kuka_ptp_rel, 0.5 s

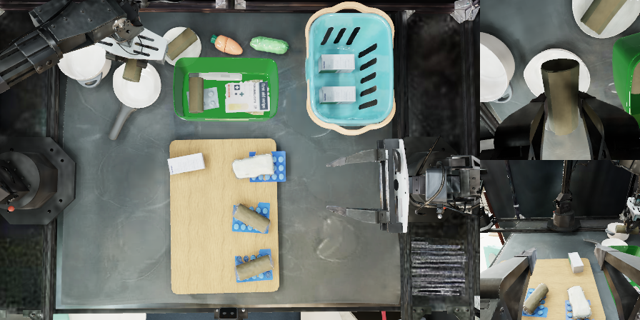R joints 2 -56 70 1 -14 -1, -7 -173 292, -3 100 0, 100 3 1, 63. L joints 41 9 11 4 76 -35, 254 201 122, -2 9 -100, -24 -97 -9, 28. Camera 16 -9 868, 4 -2 -100, 0 -100 2

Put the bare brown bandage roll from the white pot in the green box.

L: PTP_REL {A1 -7.08, A2 7.80, A3 -13.53, A4 0.55, A5 7.97, A6 -9.87}
L: GRIP(17.5)
